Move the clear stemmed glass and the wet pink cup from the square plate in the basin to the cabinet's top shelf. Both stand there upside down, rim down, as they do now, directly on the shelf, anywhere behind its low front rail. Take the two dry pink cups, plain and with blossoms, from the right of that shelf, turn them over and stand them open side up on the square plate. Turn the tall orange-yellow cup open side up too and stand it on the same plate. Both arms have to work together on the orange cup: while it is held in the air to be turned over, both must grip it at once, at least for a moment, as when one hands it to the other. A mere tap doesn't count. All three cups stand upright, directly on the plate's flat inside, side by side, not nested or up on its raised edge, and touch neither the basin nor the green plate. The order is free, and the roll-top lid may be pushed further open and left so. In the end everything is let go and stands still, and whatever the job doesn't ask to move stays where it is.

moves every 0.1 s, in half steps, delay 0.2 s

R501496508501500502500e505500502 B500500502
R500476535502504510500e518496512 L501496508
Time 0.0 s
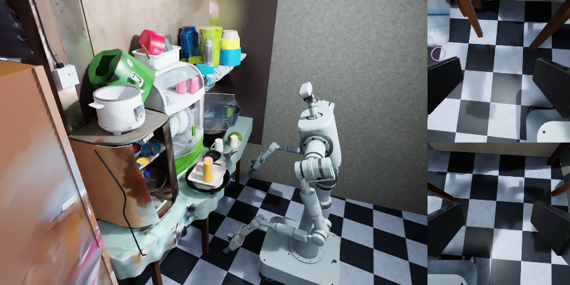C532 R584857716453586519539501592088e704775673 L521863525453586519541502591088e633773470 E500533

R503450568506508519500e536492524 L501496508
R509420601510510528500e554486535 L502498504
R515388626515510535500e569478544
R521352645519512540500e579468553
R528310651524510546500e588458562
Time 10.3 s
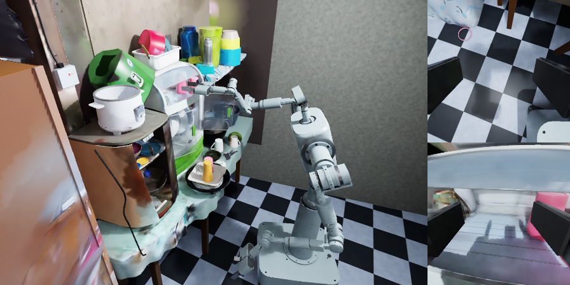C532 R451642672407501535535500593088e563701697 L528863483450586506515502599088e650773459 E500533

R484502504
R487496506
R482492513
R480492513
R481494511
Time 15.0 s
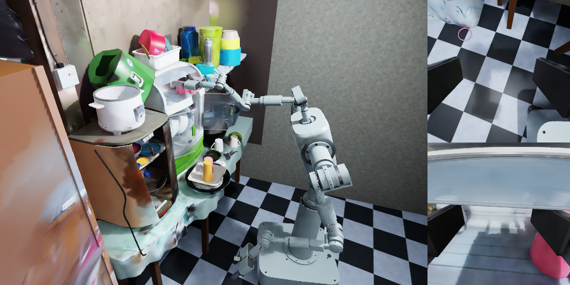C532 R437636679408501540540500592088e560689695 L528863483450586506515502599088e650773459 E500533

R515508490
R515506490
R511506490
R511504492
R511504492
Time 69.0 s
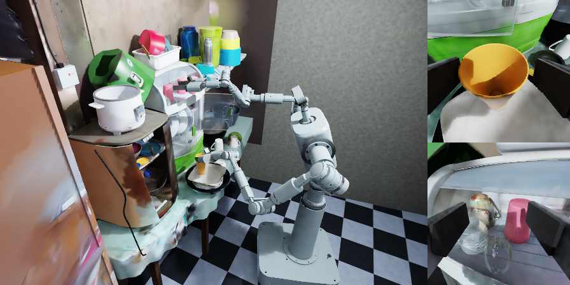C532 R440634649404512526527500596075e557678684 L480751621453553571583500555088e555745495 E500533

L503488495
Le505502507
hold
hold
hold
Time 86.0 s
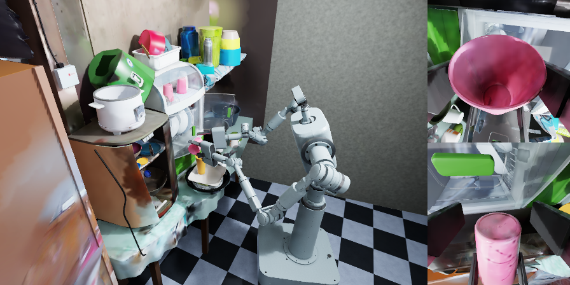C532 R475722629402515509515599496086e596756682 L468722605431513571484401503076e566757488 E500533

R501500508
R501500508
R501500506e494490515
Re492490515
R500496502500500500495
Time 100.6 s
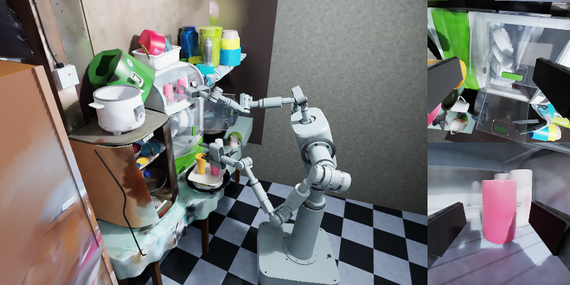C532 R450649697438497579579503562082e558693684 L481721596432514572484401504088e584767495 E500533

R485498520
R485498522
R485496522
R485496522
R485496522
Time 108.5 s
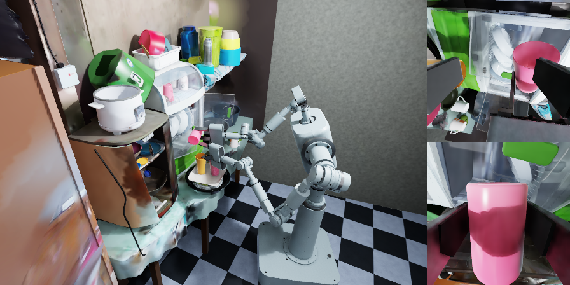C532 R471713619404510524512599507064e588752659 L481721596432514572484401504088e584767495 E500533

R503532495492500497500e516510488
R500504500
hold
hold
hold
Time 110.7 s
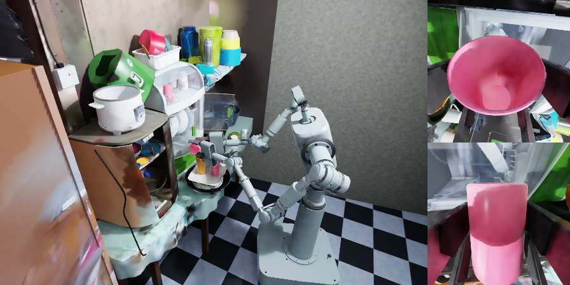C532 R472722617404515522514599496064e595757656 L468722606431512571485401502084e569758491 E500533

L500500500500500500492
L500500500500500500492
L500498500500500500492
L500500500500500500495
L500500500500500500495
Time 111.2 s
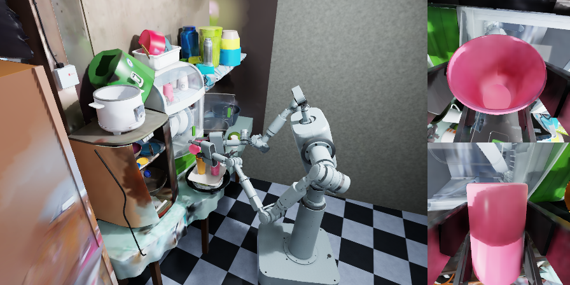C532 R472722617404515522515599496064e595757657 L468722606431513571485401503074e569759491 E500533

L500500500500500500506
hold
R500500498500500500522
R500500500500500500522
R500500500500500500509
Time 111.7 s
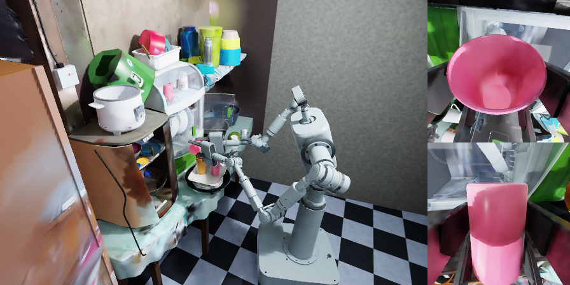C532 R472722617404515522515599496077e594757657 L468722606431513571485401503074e569759491 E500533

hold
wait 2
R504500512
R505500523
R506500525
R506498525
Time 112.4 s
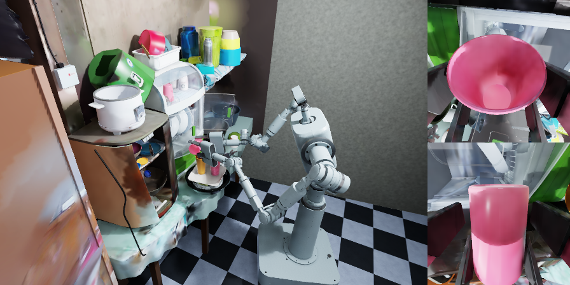C532 R472722619404515522514599496086e595757659 L468722606431513571485401503074e568758491 E500533

R505500523 Le484492484
R504500518 Le481490480
R504500516
R504500516
R504500516
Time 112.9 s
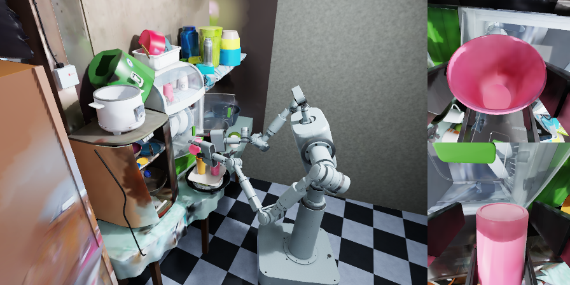C532 R473722624404515522514599496086e596758663 L468723606431513571485401503074e567758489 E500533

R502500516
R502500514 Le486492484
R504500512 Le484490484
R503500510e494496517
R501500510e492494517
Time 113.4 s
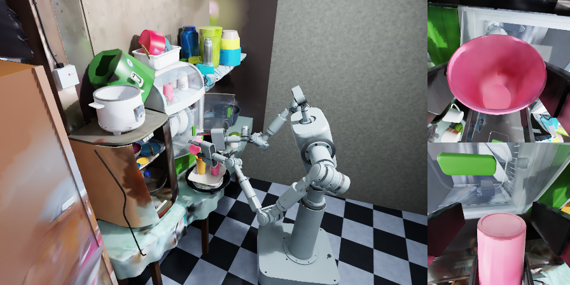C532 R474722628404515522514599496086e596759667 L468723606431513571484401503074e566757488 E500533

R501498510
R501500508
R501500506
R501500506
R501500506 Le488492489
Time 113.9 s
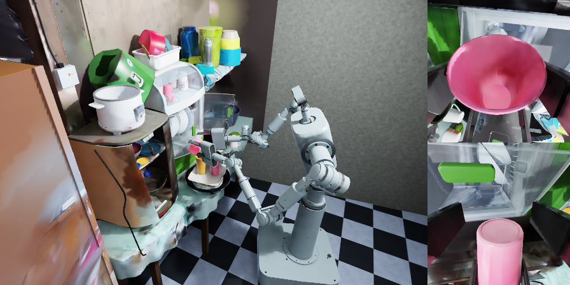C532 R475722630404515522515599496086e596759670 L468722606431513571484401503074e565756487 E500533

R503498504 Le488492488
R500496502
R500496502e489492510
R501496504e489492512
R500494502
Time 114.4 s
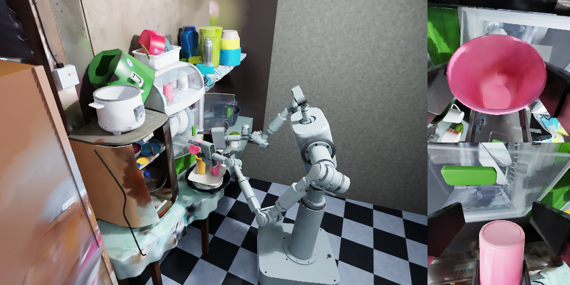C532 R475722631404515522515599496086e596758671 L468722606431513571484401503074e564756486 E500533

R500496502
R500496502
R500496502
R500496502
R500496502 Le491494493
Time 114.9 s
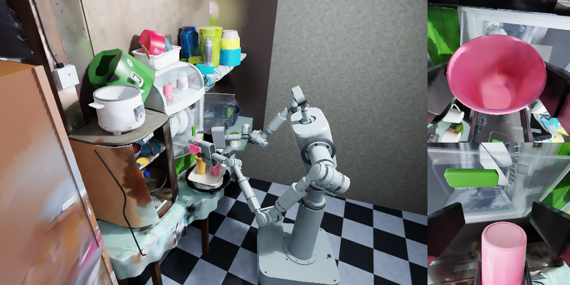C532 R475721632404515522515599496086e595757672 L468722606431513571484401503074e563755485 E500533

R500496502e489492510 Le491494491
Re491492509
hold
hold
hold
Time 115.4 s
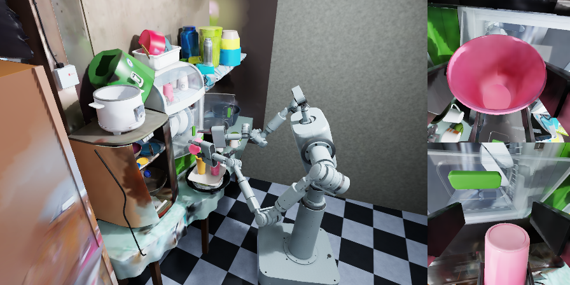C532 R475720632404515522515599496086e592754673 L468722606431513571484401503074e563755484 E500533

R503452508500502500500e475482493
R519352518e429442480
R540288513e401412469
R543326502499498504500e420420473
R522420499e466464489
R504484499
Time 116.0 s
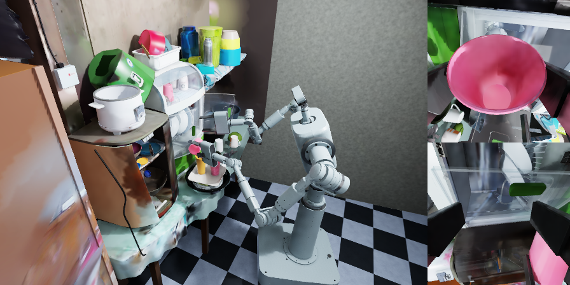C532 R482686635404515523514599496086e581745670 L468722606431513571484401503074e562755484 E500533

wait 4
L502502498498500500500e500500500
L501504496492502503500e495496493
L503510492487506506500e489492481
L504516487481510509500e484488472
L506518483476514513500e481484464
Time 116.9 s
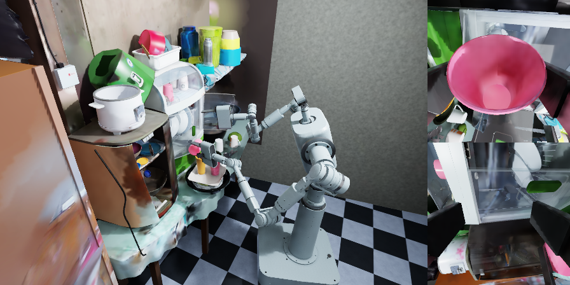C532 R483684635404514522514599496086e577741668 L468724605432515572487401509074e561754482 E500533

L509518481472518516500e478482459
L513520478470518516500e478478457
L517520477472520516500e477476453
L519520475472522516500e477474453
L521520475472522516500e480474454
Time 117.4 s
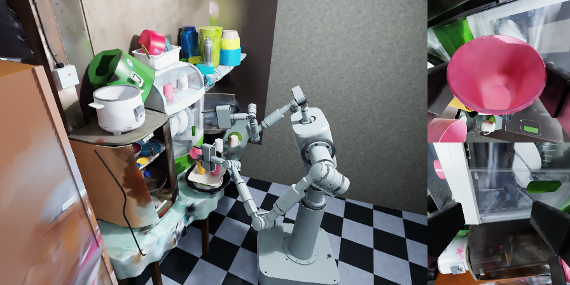C532 R483684635404514522514599496086e577741668 L471729600442526577505406535074e556749471 E500533

L523514477476522517500e482474458
L523512479480522515500e485478462
L520510481482518513500e488480469
L514504486487512510500e491484479
L509502491493508505500e496490486
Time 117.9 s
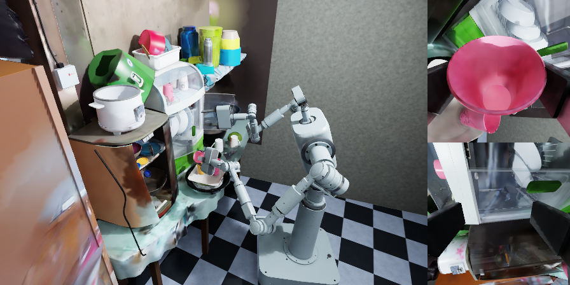C532 R483684635404514522514599496086e577741668 L477734595453536581526418551074e552743461 E500533

L503502495e499496494
hold
hold
hold
hold
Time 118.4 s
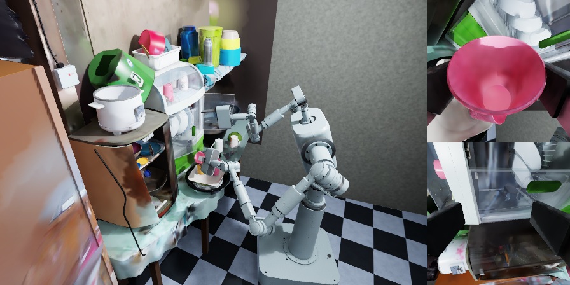C532 R483684635404514522514599496086e577741668 L478734594456538581530421553074e550742459 E500533

L500502502e502502502
L500504502497502505500e501502504
L500508502495506507500e500500502
L501514504491508509500e499500504
L501518506489510512500e497498506
L503520508488514514500e497498506
L503524508484516516500e497498508
L503524510484516518500e497498510
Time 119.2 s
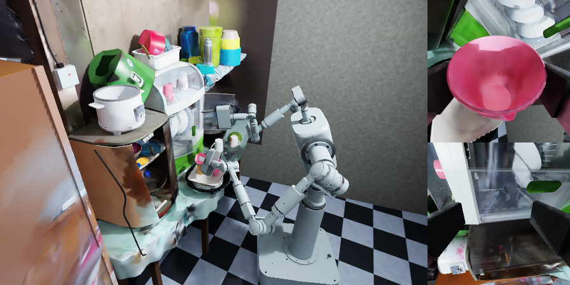C532 R483684635404514522514599496086e577741668 L480738595460541582543430556074e550741460 E500533

L503526510485518520500e497498508
L505528509485522520500e497498508
L506528511485522522500e495496511
L506526511485522524500e495496511
L508528511483524523500e496496513
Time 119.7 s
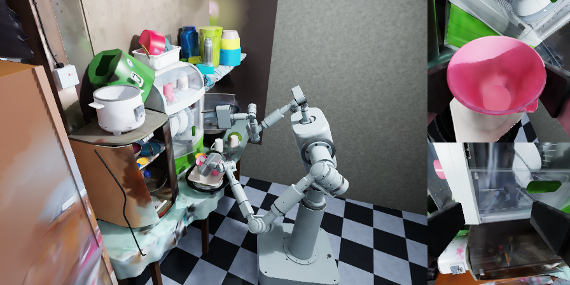C532 R483684635404514522514599496086e577741668 L481746597466546582566450556074e549741462 E500533

L508524511485526522500e496496513
L510522511487526524500e495496511
L510522511489524522500e497498508
L510520511491524521500e497498510
L509518509491522521500e497498508
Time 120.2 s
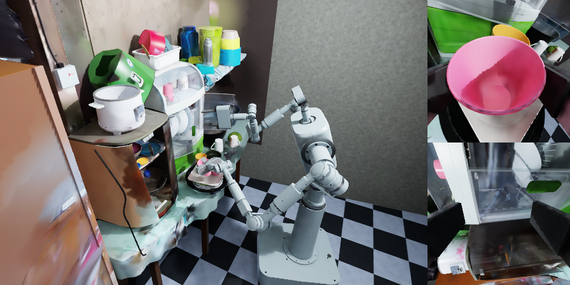C532 R483684635404514522514599496086e577741668 L483753600475551582587474542074e548740465 E500533

L509516509493522519500e497496508
L509514509494520517500e497496508
L507512507496516515500e497498506
L507510507496516513500e499498506
L507508505497512510500e499498506
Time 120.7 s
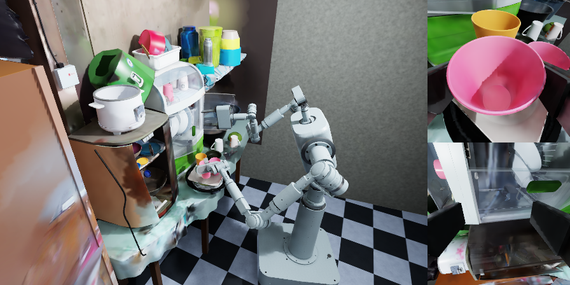C532 R483684635404514522514599496086e577741668 L486757602483553583597493524074e547739467 E500533

L503502504499508508500e498500502
L502504502499504504500e499500504
Le500500502
hold
hold
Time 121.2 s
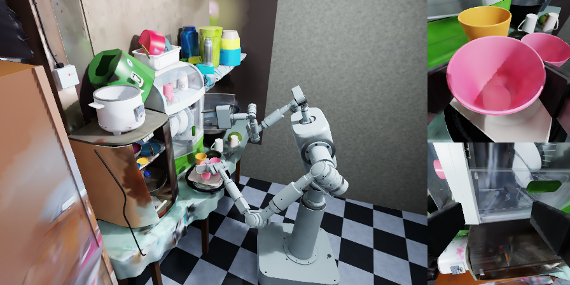C532 R483684635404514522514599496086e577741668 L487758603485553583598500518074e547739468 E500533

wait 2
L502510500
L506522499
L508528497500502500500
L508528497e522526511
L504518499e521526517
L502510502
